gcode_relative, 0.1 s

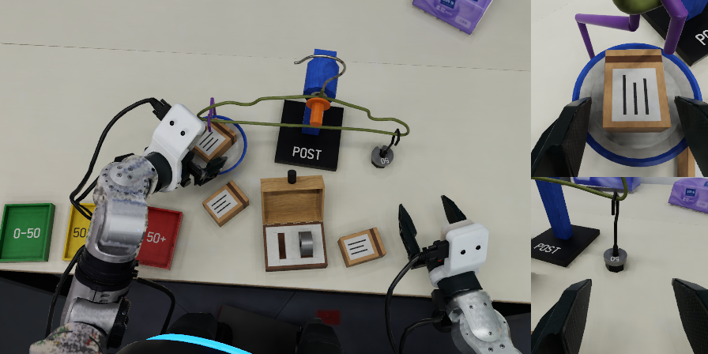R 332 -171 69, 86 45 -21, 46 -89 -1, 58. L 337 156 68, 71 -33 -62, -43 -90 -1, 62. Camera 82 -9 712, 34 10 -94, 27 -96 0

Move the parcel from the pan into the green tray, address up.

T1 G91 G1 X0.0 Y0.0 Z0.0 A0.0 B0.0 C0.0 S59.0
T2 G91 G1 X-0.2 Y-0.1 Z-0.3 A0.0 B0.0 C0.0 S62.4
